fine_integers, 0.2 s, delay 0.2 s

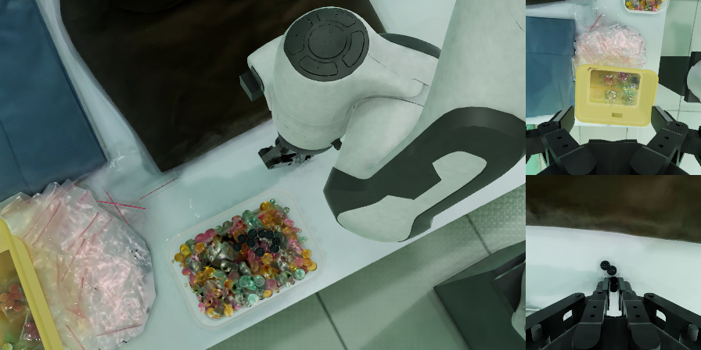R 323 -96 22, 0 0 -100, 6 -100 0, 9. L 324 308 313, -1 -1 -100, -100 -2 1, 85. Camera 138 66 854, 21 -12 -97, -48 -88 0
32302,-9605,2243,31375,943,46,896,32369,30795,31265,22308,-21904,-78,8494

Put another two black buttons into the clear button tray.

31035,-6815,7901,31423,748,-51,0,32372,30796,31268,22309,-21905,-76,8492
